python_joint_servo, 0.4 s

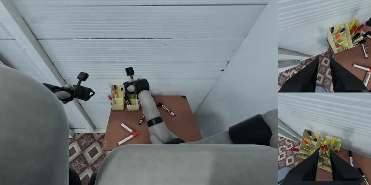R joints 10 -24 -33 -103 -22 62 2, 581 121 194, 71 30 -64, 36 -93 -3, 30. L joints -63 72 -87 -88 77 2 -9, 509 353 204, 66 -25 -71, -35 -94 0, 29. Torso joints 703. Base. Camera 63 58 665, 70 0 -72, 0 -100 0
right.servo_j([0.179, -0.421, -0.577, -1.792, -0.387, 1.084, 0.035])
right.gripper.move(0.030)
left.servo_j([-1.096, 1.251, -1.527, -1.539, 1.340, 0.030, -0.163])
left.gripper.move(0.029)
torso.move(0.703)
base.move(0.000, 0.000, 0.000)

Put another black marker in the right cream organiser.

right.servo_j([0.190, -0.366, -0.523, -1.892, -0.414, 1.200, -0.024])
right.gripper.move(0.031)
left.gripper.move(0.030)
